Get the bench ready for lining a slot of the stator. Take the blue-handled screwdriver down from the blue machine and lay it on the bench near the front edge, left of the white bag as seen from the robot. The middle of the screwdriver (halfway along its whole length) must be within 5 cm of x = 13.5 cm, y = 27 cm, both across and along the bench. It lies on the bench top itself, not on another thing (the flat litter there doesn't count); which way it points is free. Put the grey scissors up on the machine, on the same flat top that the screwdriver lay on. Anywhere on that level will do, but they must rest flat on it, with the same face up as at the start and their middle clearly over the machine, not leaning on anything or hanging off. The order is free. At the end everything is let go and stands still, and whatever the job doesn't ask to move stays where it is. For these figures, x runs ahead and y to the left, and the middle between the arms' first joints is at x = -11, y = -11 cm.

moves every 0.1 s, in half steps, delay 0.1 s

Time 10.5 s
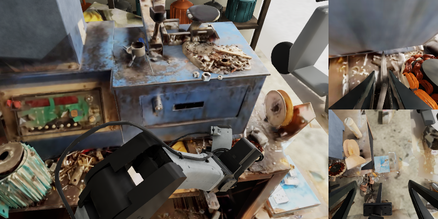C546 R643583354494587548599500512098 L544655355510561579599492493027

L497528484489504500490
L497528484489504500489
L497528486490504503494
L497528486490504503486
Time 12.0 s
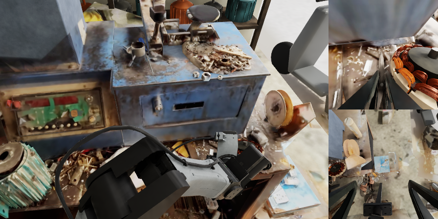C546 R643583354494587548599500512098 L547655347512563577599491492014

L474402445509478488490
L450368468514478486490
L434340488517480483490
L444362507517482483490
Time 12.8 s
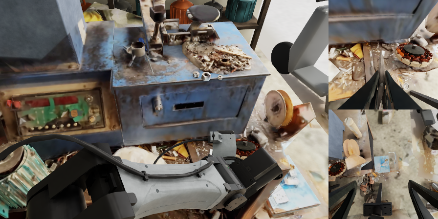C546 R643583354494587548599500512098 L534632333505566575600493499014

L429374514517488489490
L417380505512488496490
L398370504511488500490
L400350505514488492490
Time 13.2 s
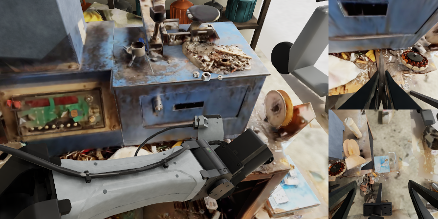C546 R643583354494587548599500512098 L525620333504566575600493501014

L404346504514490490490
L409344504514492490490
L412338505517492489490
L439372509517494489490
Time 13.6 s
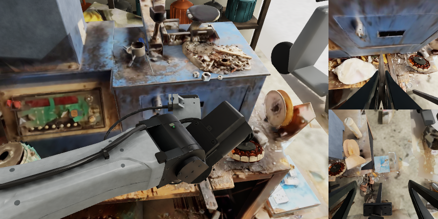C546 R643583354494588548599500512098 L509602331500567575600495504014

L435374508517494489490
L421376504513492494490
L402364516513490494490
L426378519518492487490
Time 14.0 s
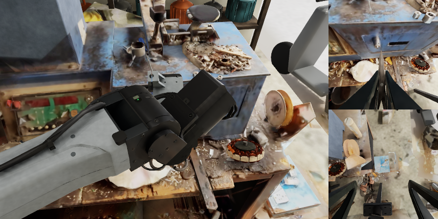C546 R643583354494588548599500512098 L501592331498567574600496506014

L419384523519494490490
L420410532512496496490
L412418546512494496490
L416422547514496497490
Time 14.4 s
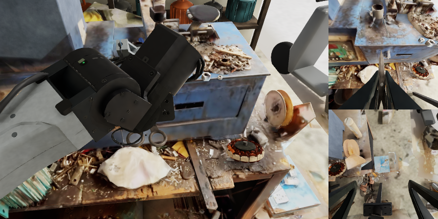C546 R643583354494588548599500512098 L489580338497566575599493510014

L423436550514498497490
L429440557514498497490
L436448555514498497490
L455454541513500499490
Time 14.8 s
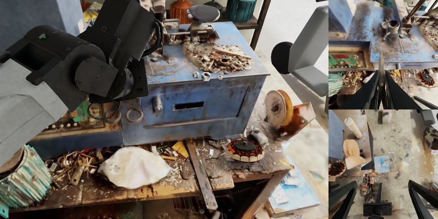C546 R643583354494588548599500512098 L478576347496565576599491513014

L463464535511500500490
L466464534511500500490
L463460535513498499490
L466460528513496499490
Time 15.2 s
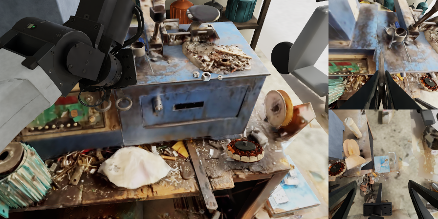C546 R643583354494588548599500512098 L475577352496566575599492512014

L470460523513496501490
L473458520513496499490
L473456520513496499490
L472456517513496499490
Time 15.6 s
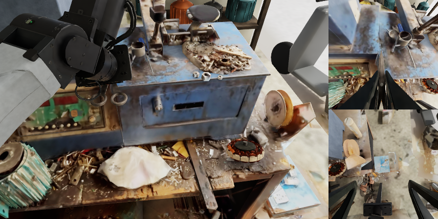C546 R643583354494588548599500512098 L472577355497567574599492512014

L472456517515494499490
L472458517515494499490
L476458512515494499490
L479458509513494501490
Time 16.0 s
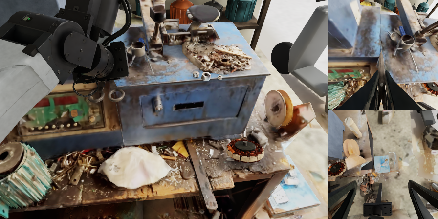C546 R643583354494588548599500512098 L470577358497566575599492512014

L481458506513494499490
L481458504513494499490
L480460501513494501490
L480460501513494501490
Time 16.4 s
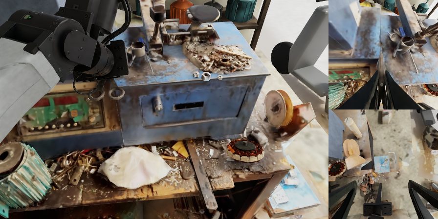C546 R643583354494588548599500512098 L471576358497566575599491512014

L480464501513494501490
L484470498510496502490
L487478495508496501490
L492480493506498500490
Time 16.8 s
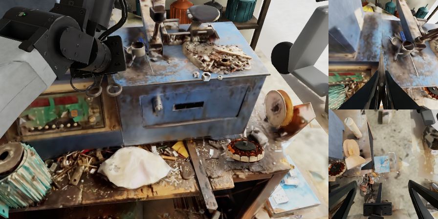C546 R643583354494588548599500512098 L469574359495564577599491513014

L494484493
L497492497
hold
hold
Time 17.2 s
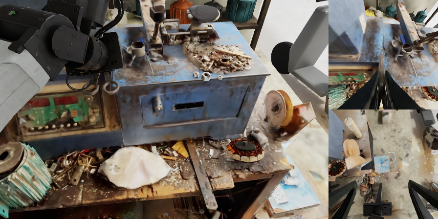C546 R643583354494588548599500512098 L468571358495562579599491514014

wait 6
L502504501
L502504501
L502504501
L502504501
L502504501
L504508519500496500490
L505514538501492498490
L506524564503484499490
L506536581501478498490
L500534562499480497490
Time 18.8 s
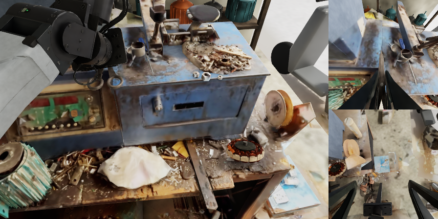C546 R643583354494588548599500512098 L470573366492560580598490517014

L497530563501478496490
L497522570506476496490
L499516559506478496490
L497532552499480497490
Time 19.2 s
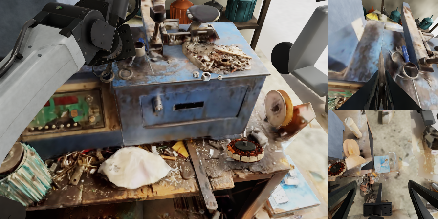C546 R643583354494588548599500512098 L470576375487559580596489524014

L497536552498482499490
L499536542498486499490
L498544529493488502490
L499540519493492502490
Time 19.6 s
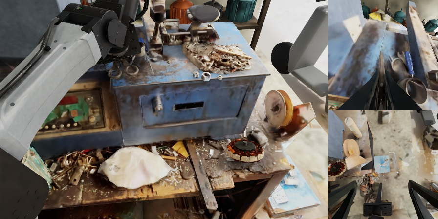C546 R643583354494588548599500512098 L471581383481560578595490531014

L500534517496494500490
L498526510496494500490
L497522507496494500490
L497520507497494501514
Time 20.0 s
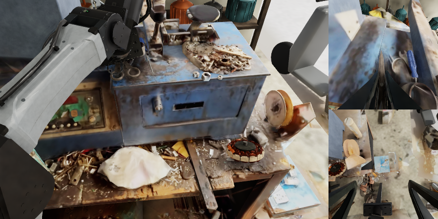C546 R643583354494588548599500512098 L471583384481561577595491531014

L497518507497494501513
L498518506497494501511
L500518506
L500520504
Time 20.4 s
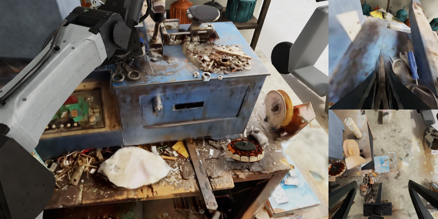C546 R643583354494588548599500512098 L471583384479560577594491533026

L501518503
L496476488505500498500
L491438473513500494500
L486406458521502491500
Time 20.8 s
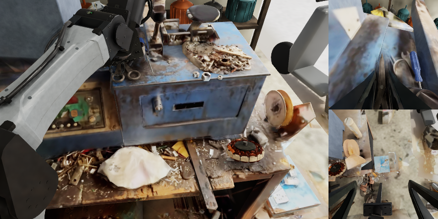C546 R643583354494588548599500512098 L471584385478561576594491534026

L480376445528502489500
L508400439519504494500
L542450441506506502500
L547488460498506506500
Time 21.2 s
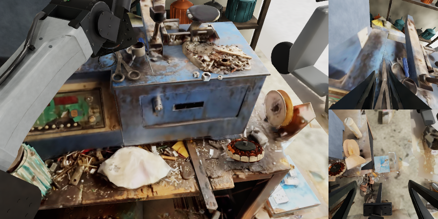C546 R643583354494588548599500512098 L469571379480554582593485533026

L562504466495508507500
L562506466496506509500
L550506474496504509500
L557512473494504511500
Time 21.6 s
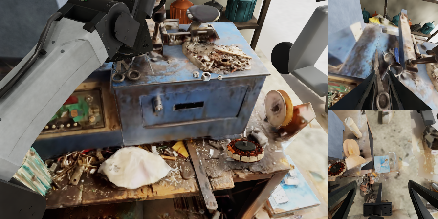C546 R643583354494588548599500512098 L479571372481556581595490529026

L561512470493504512500
L552506475497504507500
L552512481497502507500
L545516487497500507500
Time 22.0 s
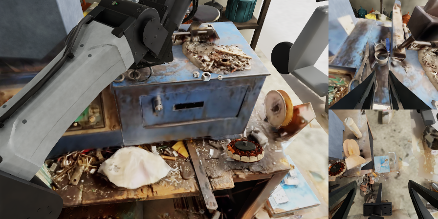C546 R643583354494588548599500512098 L489574368481559579596497526026

L540516491500500506500
L526520504500498504500
L506516513
L497514520504496501500
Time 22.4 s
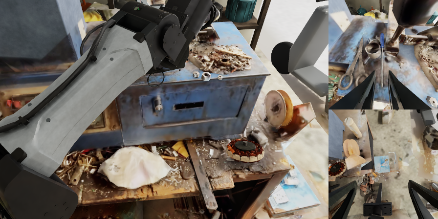C546 R643583354494588548599500512098 L494577368478559578596500526026

L499510515
L493518512
L489526511498498506500
L489528513498498506500
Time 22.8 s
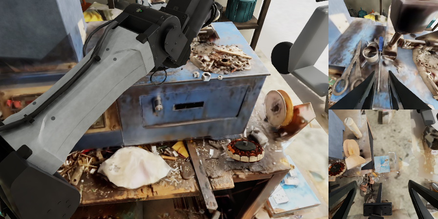C546 R643583354494588548599500512098 L495577371479556580596497528026

L487530512496498505500
L487528512496498505500
L490526509496500505500
L494524504495500507500
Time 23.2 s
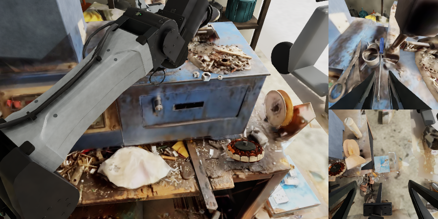C546 R643583354494588548599500512098 L493578373478555580595495530026

L496524500495502507500
L496522500495502507500
L496522499493502506500
L494516498495502507500
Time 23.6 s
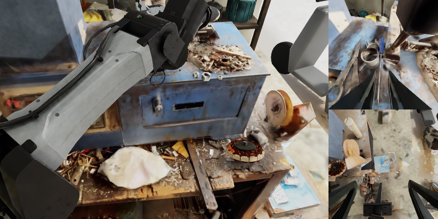C546 R643583354494588548599500512098 L493579373477555580595496530026

L496514499495502507500
L496508499
hold
hold
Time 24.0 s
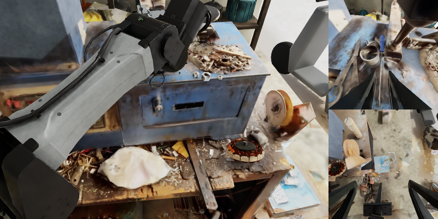C546 R643583354494588548599500512098 L493581373477556579596499529026

hold
hold
L500508494496500500500
L499516491491502501500
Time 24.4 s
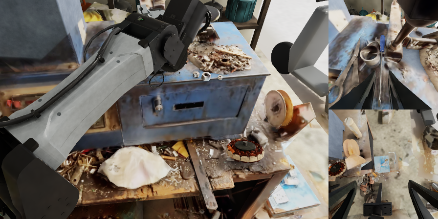C546 R643583354494588548599500512098 L493581373476557579596500529026

L502520490489504500492
L506524489487506499492
L508528486485506499500
L508530486485506501500
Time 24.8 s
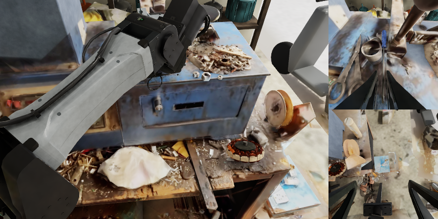C546 R643583354494588548599500512098 L492584371476560576596503528019

L508524490488506498500
L510516495493504497500
L510516495493504497490
L510516495493504497490
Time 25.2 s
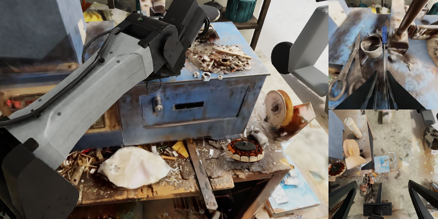C546 R643583354494588548599500512098 L492585370476562575596505527016

L510516497493504497487
L510516497494504498492
L510516497494504498500
L510516497494504498500
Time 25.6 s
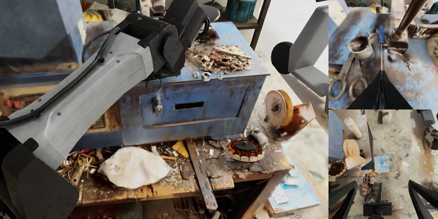C546 R643583354494588548599500512098 L492585370476562574596505527003

L510516497494504498500
L501484496505500493498
L495454496514498490498
L493438495520498486498
L493422495525498484498
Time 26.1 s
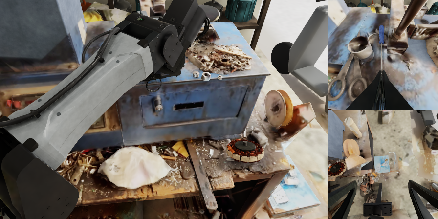C546 R643583354494588548599500512098 L493585370478562575597503526003

L488404491529498481498
L486390486531498480498
L484406485525496484498
L485428488519496488498
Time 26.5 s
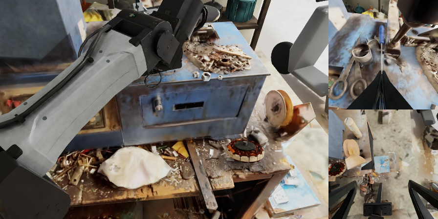C546 R643583354494588548599500512098 L493577370483558580597494525003

L488446493515496493498
L488448493515496493498
L488448493515496493498
L488450493515496493498
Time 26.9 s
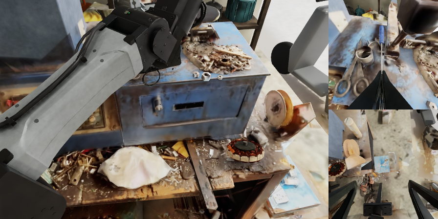C546 R643583354494588548599500512098 L493576370484557581597493525003

L488456493513496494498
L489468496510496497498
L492484499504496500498
L497496501
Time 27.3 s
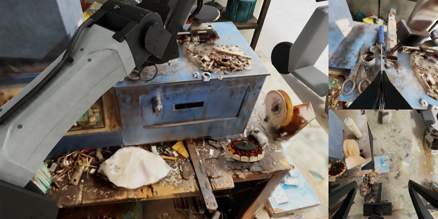C546 R643583354494588548599500512098 L491571369484553583596489525003

hold
hold
hold
hold
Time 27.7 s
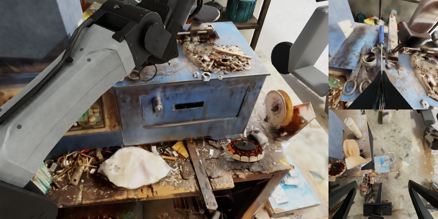C546 R643583354494588548599500512098 L491570369483553583596489526003

hold
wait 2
L504502501
L501504503
L503504503
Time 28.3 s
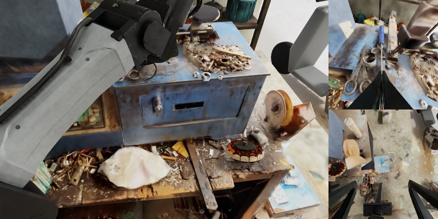C546 R643583354494588548599500512098 L491569369483552584596489526003

L503508503
L503508503
L503508503
L503508503
L501506503
hold
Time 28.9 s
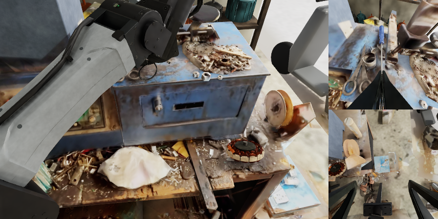C546 R643583354494588548599500512098 L491570369483552583596489526003

hold
hold
L490502475499500502498
L481502448497500503498
L470500422496500505498
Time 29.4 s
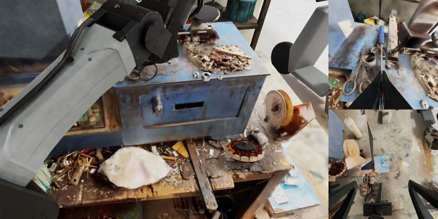C546 R643583354494588548599500512098 L490573368482554582596491527003

L463486407
L458478401502498501498
L467484430
L469492435501496503498
